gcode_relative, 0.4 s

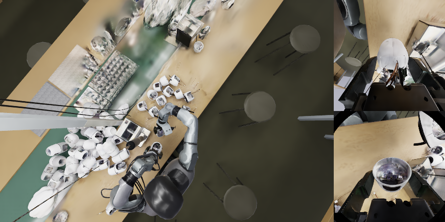R 199 -137 82, -27 59 -76, 47 77 43, 69. L 153 -39 167, 1 -23 -97, 97 23 -4, 67. Camera 202 -209 997, 5 -7 -100, -79 -61 0

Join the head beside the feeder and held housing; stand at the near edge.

T1 G91 G1 X-27.5 Y32.6 Z-13.5 A-2.0 B26.1 C-28.2 S27.7
T2 G91 G1 X0.0 Y0.0 Z0.0 A0.0 B0.0 C0.0 S26.6
